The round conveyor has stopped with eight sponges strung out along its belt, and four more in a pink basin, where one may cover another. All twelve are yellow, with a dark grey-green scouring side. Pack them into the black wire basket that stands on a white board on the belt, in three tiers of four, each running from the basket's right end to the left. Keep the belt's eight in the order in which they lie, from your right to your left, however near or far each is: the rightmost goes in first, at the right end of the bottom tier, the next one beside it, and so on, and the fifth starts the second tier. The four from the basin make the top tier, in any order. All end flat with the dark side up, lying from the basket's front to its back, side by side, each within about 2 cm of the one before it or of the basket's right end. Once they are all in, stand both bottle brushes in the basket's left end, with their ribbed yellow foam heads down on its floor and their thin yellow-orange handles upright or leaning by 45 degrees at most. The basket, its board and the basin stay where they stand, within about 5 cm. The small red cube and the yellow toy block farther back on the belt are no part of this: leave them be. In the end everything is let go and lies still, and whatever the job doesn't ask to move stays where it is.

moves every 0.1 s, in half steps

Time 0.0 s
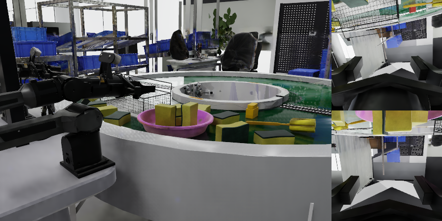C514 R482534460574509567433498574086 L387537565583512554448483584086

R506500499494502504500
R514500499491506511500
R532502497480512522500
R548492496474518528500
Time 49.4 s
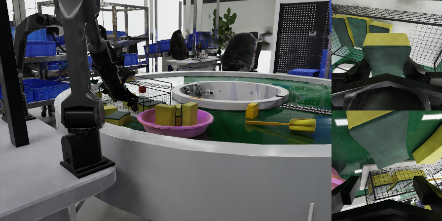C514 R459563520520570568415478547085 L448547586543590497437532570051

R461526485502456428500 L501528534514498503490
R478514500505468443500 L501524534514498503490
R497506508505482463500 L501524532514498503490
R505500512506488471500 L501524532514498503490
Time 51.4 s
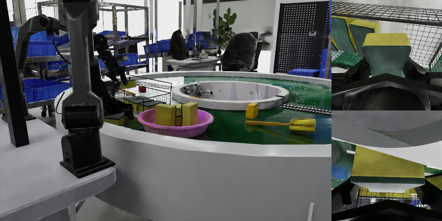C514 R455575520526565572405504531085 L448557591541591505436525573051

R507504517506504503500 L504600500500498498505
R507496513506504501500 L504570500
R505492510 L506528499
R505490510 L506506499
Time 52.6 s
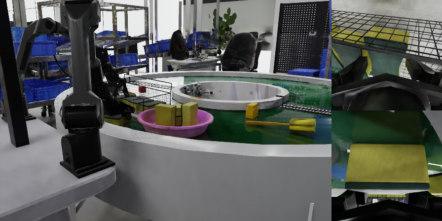C514 R456576522527563573406501533051 L448571591542591505436526572068

R498498500500498500486
R498492498 L502490498
R498486498 L500482498
R498466502498500504490 L500448498
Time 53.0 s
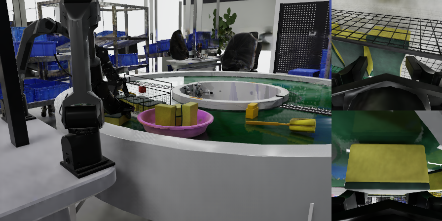C514 R456574523526563573405500533051 L448570591541591504436526572068

R502450506497500510490 L500416498
R508430523496500524490 L469394493504498496500
R511420539495500537490 L440390483507496491500
R510410549491496537490 L414394477511494487500
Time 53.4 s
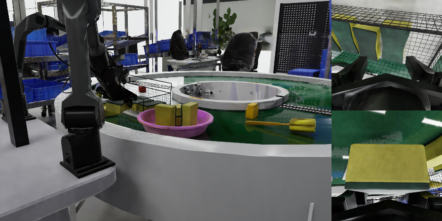C514 R458561528517566573407487534051 L444553589545589506436528572068

R510406549487492535490 L399400474513492485500
R514416545478492522490 L396398479516490481500
R520428542471494511490 L400396480518488476500
R536454541463504491490 L408406484520488476500
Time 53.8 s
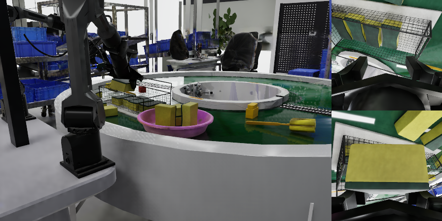C514 R460546537507572569408478532051 L430536585554583514436529571068

R552478542458512477490 L415416487520488476500
R568492548463526463490 L437444491517490483500
R575496554468532453490 L458468498511492489500
R581488559481542443490 L482494506506494496500
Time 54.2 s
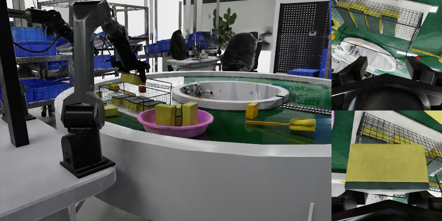C514 R470543547526581553410501543051 L418522581564573525437531571068

R589480561491546437490 L495508510
R589466553504548433490 L501514514
R586454543512548433490 L503514514
R570454522514538447490 L505514514
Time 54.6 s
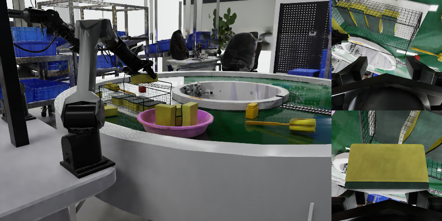C514 R482543560560567543426527562051 L416521581564572526437531571068

R555454507510530457490 L505516514
R537458491506520471490 L505514514
R525458484502514480490 L505510512
R518460478499510484490 L505504510
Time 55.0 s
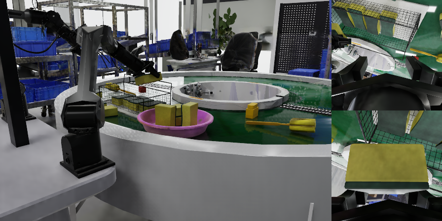C514 R486543564571557541435531569051 L416523582563573527436530570068

R516460479499510484490 L502500506
R516460477499510484490
R516462477499510486490
R514466481499508488490
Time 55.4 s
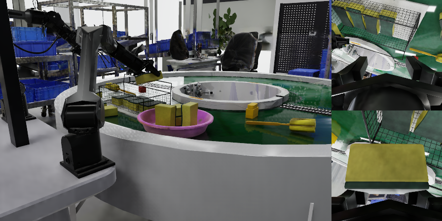C514 R487541563574555539438534570051 L417523582563573527435530570068

R511472485499506492490
R507480489
R503488494
R500496498
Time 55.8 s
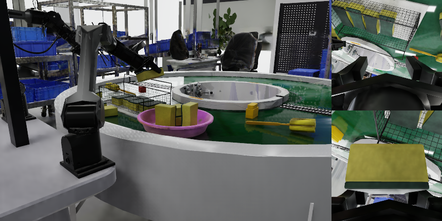C514 R488538562576552538440536572051 L417523583563573527435530570068

hold
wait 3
R502530496498500498490
R503558492496502496490
R505604492496504494490
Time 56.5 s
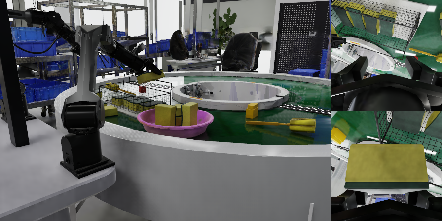C514 R489540560578552536442537572051 L417523583563573527435530570068

R503636494496502496490
R502624498496502498505
R500596498
R502550496
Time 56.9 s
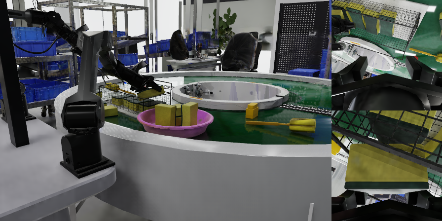C514 R489558560579551535443539572052 L417523583563573527435530570068

R501522494
R501514492
R501514490
R501514490496502500518
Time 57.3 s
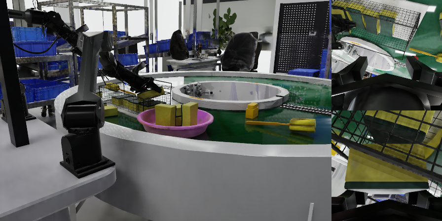C514 R489559560579550536443538572055 L417523583563573527435530570068

R503514490496502500518
R501510492498502500511
R502506496
R502504498
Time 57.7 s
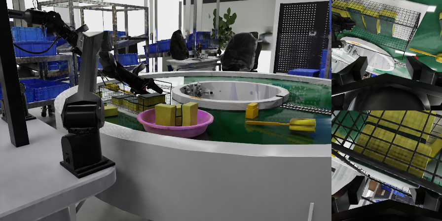C514 R489560559579551535443539572069 L417523583563573527435530570068

hold
R502494498
R502486498
R500458500
R500430500
R481428494502500506500
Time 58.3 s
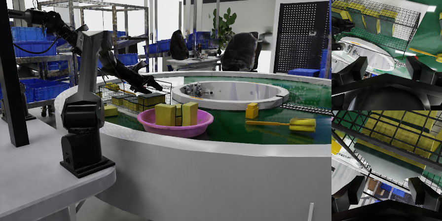C514 R489556560579551535442540571069 L417523583563573527435530570068

R463440487505502514500
R420470475511506531500
R385494464514508545500
R358510458515512555517
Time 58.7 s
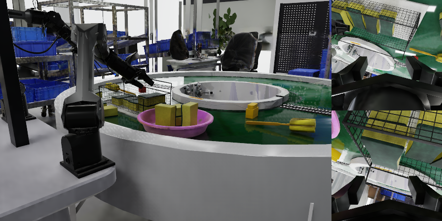C514 R480550556573558535440529575069 L417523583563573527435530570068

R346522455515514559517
R346542455507514558509
R350560455501514554500
R368574457492512545500
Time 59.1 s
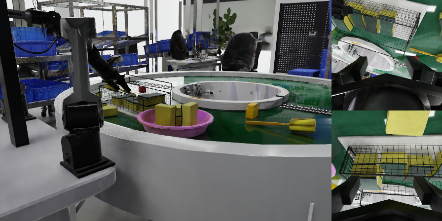C514 R452555548554577533442506581085 L417523583563573527435530570068

R384582460487510537500
R419572469488508527500
R448566478489506517500
R473546486493504511500
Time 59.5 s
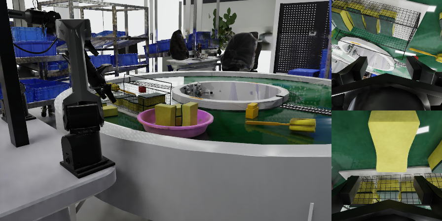C514 R440563543546584527445504583085 L417523583563573527435530570068

R483532493495500508500
R488522497497500506500
R488518499499500506500
R490518501499500506500
R490518499499500506500
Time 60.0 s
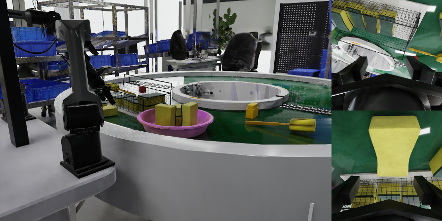C514 R440565542546585526445504584085 L417523583563573527435530570068

R490516501499498506500
R492510501
R496506502
hold
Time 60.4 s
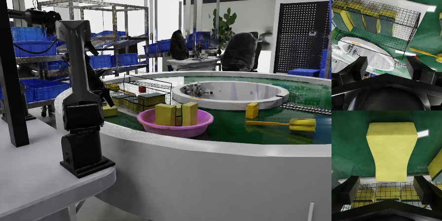C514 R439567542544586526445503584085 L417523583563573527435530570068

hold
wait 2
R501508508502498500500
R500516518504496502500
R506536518
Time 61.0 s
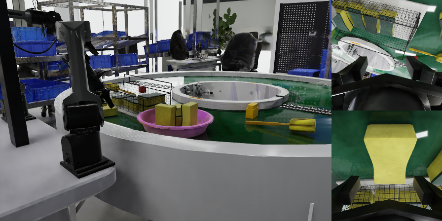C514 R438569543543587526444502583085 L417523583563573527435530570068

R511550517
R515544511
R515532509
R511512507
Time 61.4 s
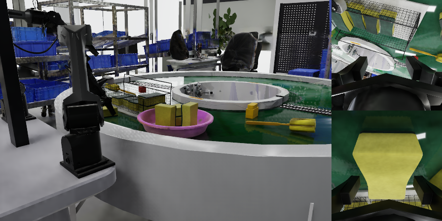C514 R439576545542587527443502582085 L417523583563573527435530570068

R508500505
R506496505
R506494503
R506496503
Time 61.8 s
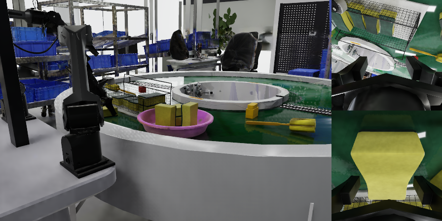C514 R440577545542586527443502582085 L417523583563573527435530570068

R504496502
R502496502500502500460
R500498502500500500460
R500498500500500500465
